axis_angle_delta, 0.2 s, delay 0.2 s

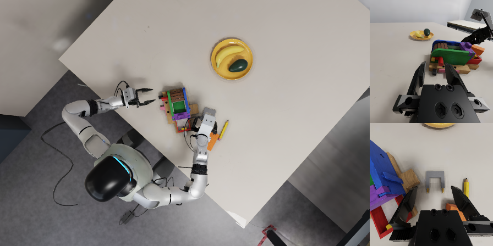R 380 -90 47, 62 32 -72, 46 -89 -1, 79. L 283 163 86, 84 -52 -17, -53 -85 1, 42. Camera 266 -65 1327, 3 3 -100, 71 -70 0

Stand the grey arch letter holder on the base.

right position: 1.5 0.2 -3.0; rotation: -0.98 -0.08 -0.17 0.6; gripper: 7.4
left position: 0.0 0.0 0.0
